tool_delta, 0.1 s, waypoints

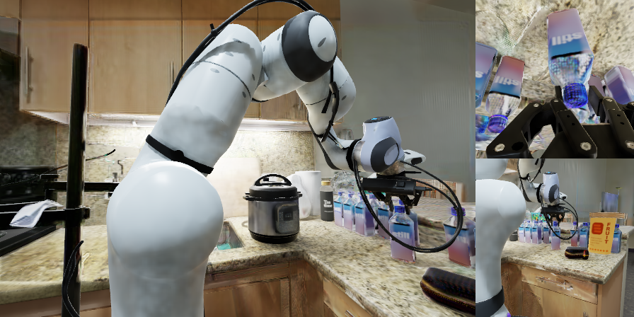R 565 164 677, 43 85 31, -58 0 81, 40. Camera 334, 0 -3 100, 100 2 0

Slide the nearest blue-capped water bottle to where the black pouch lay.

R497501494500501500541
